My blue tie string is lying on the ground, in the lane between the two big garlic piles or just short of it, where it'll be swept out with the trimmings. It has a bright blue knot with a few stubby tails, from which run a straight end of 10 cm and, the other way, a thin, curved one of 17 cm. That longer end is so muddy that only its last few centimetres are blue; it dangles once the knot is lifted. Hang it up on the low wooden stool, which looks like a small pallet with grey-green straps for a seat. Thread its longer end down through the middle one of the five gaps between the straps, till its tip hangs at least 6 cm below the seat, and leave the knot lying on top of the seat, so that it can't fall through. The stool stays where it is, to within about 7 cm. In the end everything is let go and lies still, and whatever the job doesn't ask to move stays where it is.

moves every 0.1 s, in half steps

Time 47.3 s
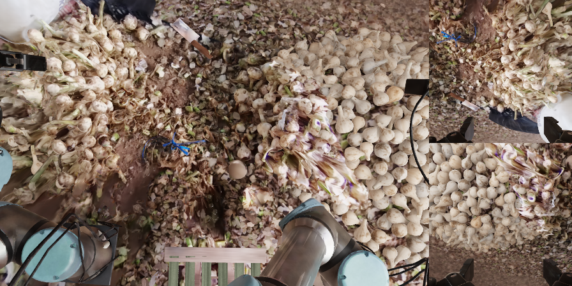C573 R608651325506588548400502508087 L404652342506589546401501510087

R490506501500504500470
R480512502498508500470
R452528504496520500470
R426542506494530500490
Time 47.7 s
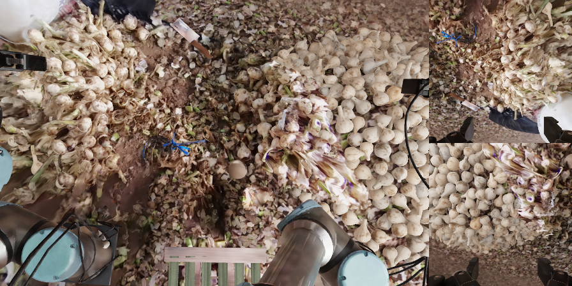C573 R606653326507588547401502512070 L404652342506589546401501510087

R388562507490546503481
R358578509488558503495
R334592511486568505500
R320600512486576505500
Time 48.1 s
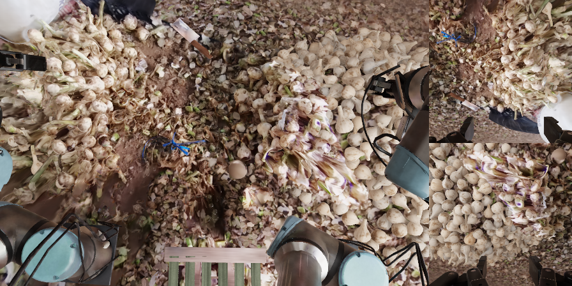C573 R590661327515591539406501533057 L404652342506589546401501510087

R310604513487578507500
R302608511487582507500
R296610512487582509500
R292612512489584509500
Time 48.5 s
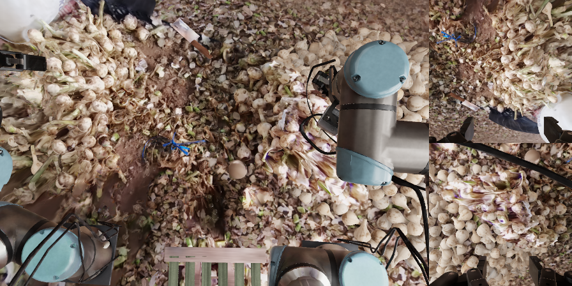C573 R568674328522594527421501561057 L404652342506589546401501510087

R290612510489584511500
R290614508489584511500
R292614508491584513500
R294612508491584515500
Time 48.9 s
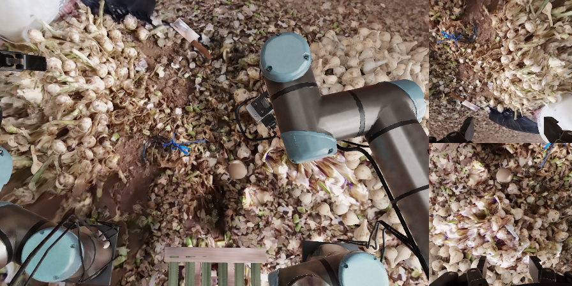C573 R543687330524596514447500585057 L404652342506589546401501510087

R296614510493582515500
R298614510493582517500
R300618509495582516500
R300620509495582518500
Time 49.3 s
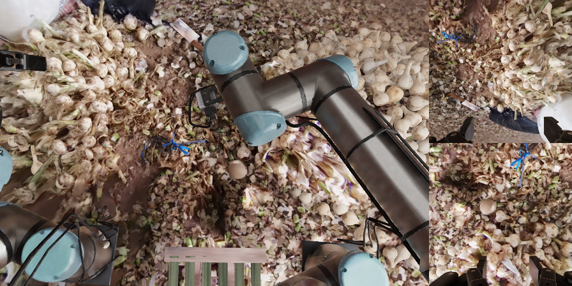C573 R519701331521598504479501598057 L404652342506589546401501510087

R302624511499582518500
R304626511499582518500
R308632513501582518500
R312638513503582518500
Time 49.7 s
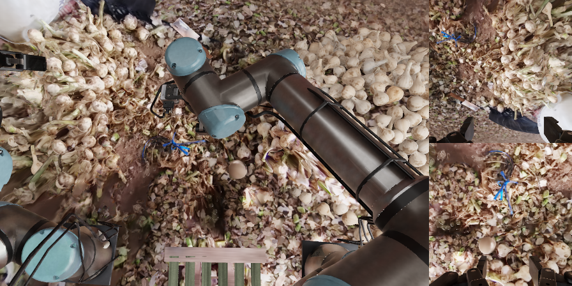C573 R496716333513599498514500599057 L404652342506589546401501510087

R322646512505580518500
R332652511507580517500
R356652509507574515500
R378650507507568513500
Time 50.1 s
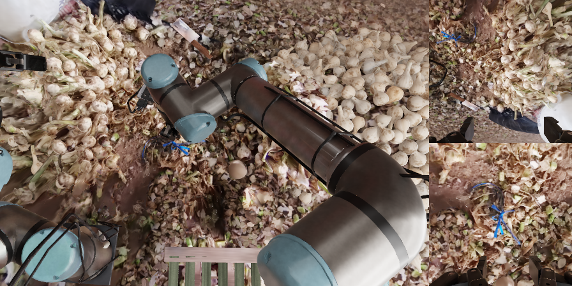C573 R478732334506600497542500591057 L404652342506589546401501510087

R410636505507558512500
R436622503507550510500
R460596501505538508500
R478574500502528506500
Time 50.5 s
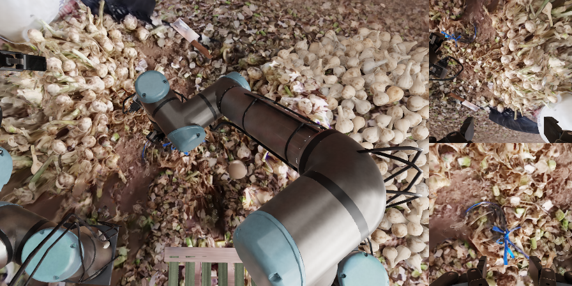C573 R467748335501600500563500577057 L404652342506589546401501510087

R488548499502518504500
R494530498500510502500
R498516498
R498510498
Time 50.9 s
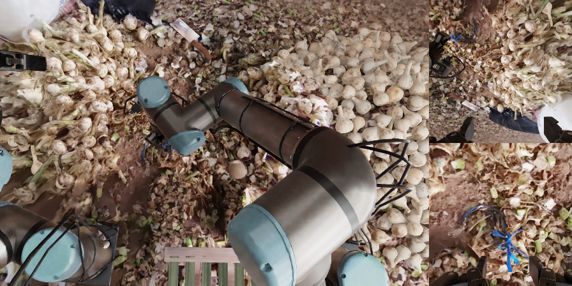C573 R466753335500600500568500574057 L404652342506589546401501510087

R500506498
R500504498
hold
hold
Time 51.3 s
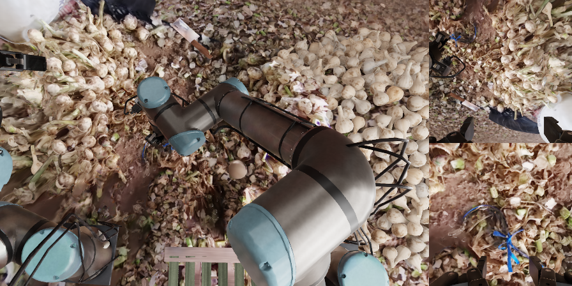C573 R466753335500600500568500573057 L404652342506589546401501510087

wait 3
R500510502
R500520502
R500548502
R500572502
R500594504
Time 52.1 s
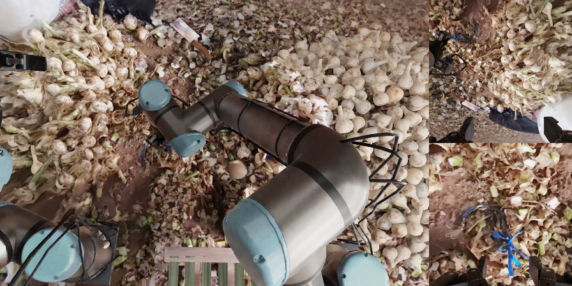C573 R466758335500600500568500573057 L404652342506589546401501510087

R500608504
R500610504
R500610504
R500598504
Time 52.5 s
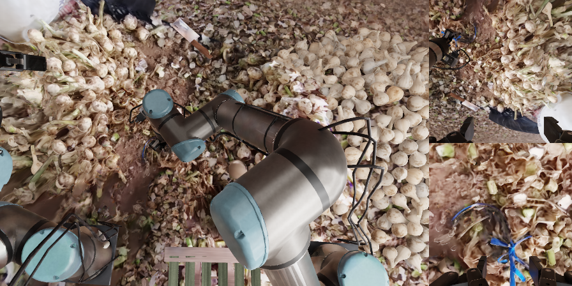C573 R465771335500600500568500573057 L404652342506589546401501510087

R500586504
R500564502
R500548502
R502530502
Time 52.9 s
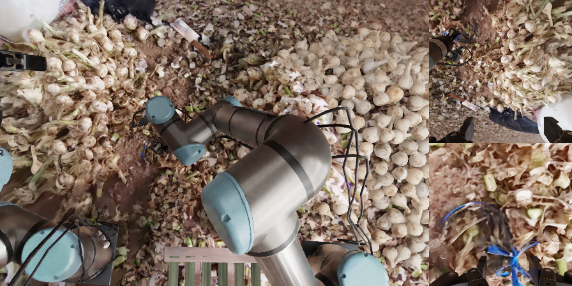C573 R465780335500600500568500573057 L404652342506589546401501510087

R502518502
R502508502
R502504502
hold
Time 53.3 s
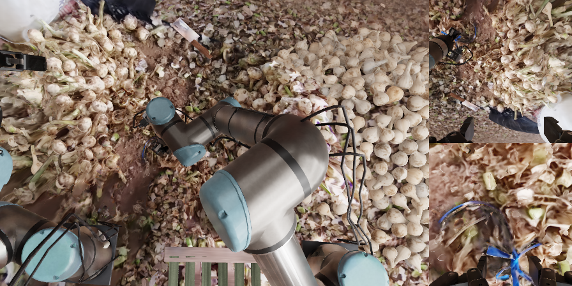C573 R465781335500600500568500573057 L404652342506589546401501510087

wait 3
R500496500
R500492500
R500492500500500500493
R500492500500500500493
R498494500500500500493
R498494500
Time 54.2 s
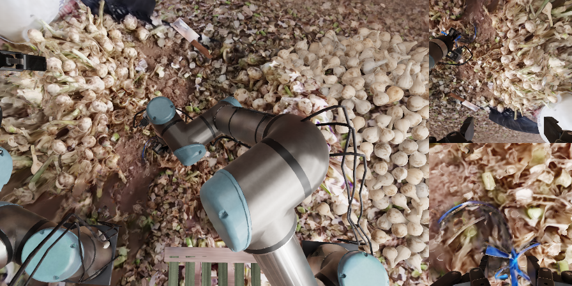C573 R466781336500600500568500573051 L404652342506589546401501510087

R498496500
hold
hold
hold
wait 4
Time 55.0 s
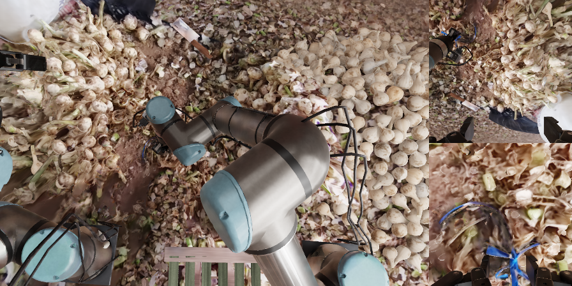C573 R465781336500600500568500573050 L404652342506589546401501510087

R502502500500500500460
R502502500500500500460
R502502500500500500460
hold
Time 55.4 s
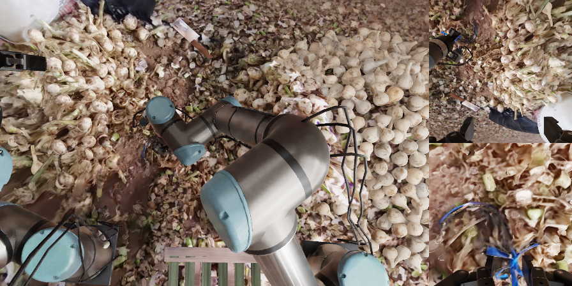C573 R465781336500600500568500573040 L404652342506589546401501510087

R502502500500500500460
R502502498500500500473
R502502498500500500481
R502502498500500500485
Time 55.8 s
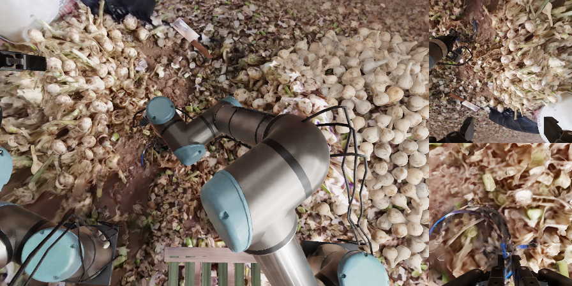C573 R465781336500600500568500573013 L404652342506589546401501510087

R500500498500500500487
R500500498500500500488
R500500498500500500488
hold
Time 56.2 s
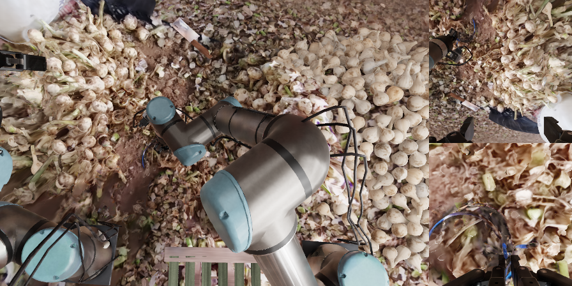C573 R465781336500600500568500573011 L404652342506589546401501510087

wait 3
R500490500
R500478500
R500448498
R502420498
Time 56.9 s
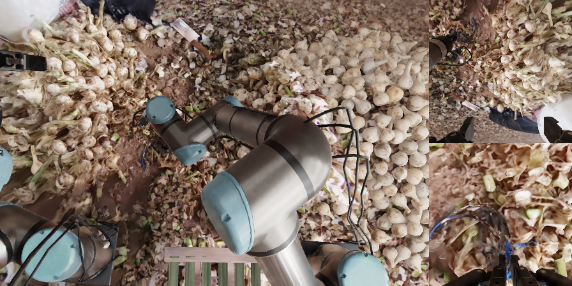C573 R465778336500600500568500573009 L404652342506589546401501510087

R503380492
R503350488
R506326477
R509310467
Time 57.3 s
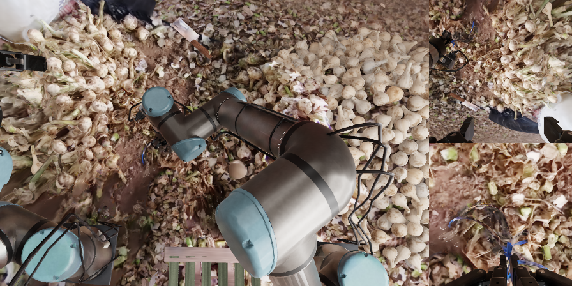C573 R466762334500600500568500573008 L404652342506589546401501510087

R513312457
R516318447
R518342446
R518366446
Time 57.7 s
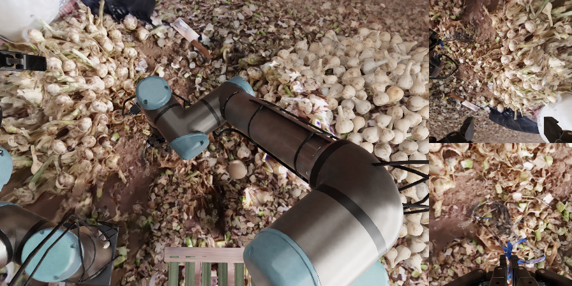C573 R468741329499600500568500573008 L404652342506589546401501510087

R515400455
R513428463
R508454475
R505472484
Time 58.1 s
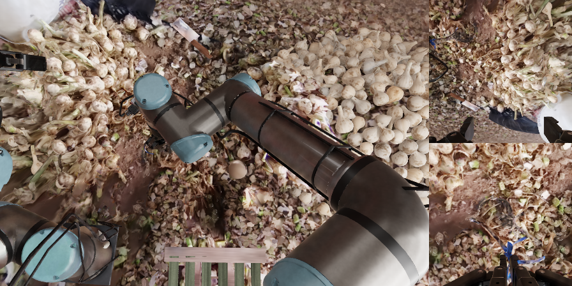C573 R469731325499600500568500573008 L404652342506589546401501510087

R503486490
R502492494
R502496496
hold
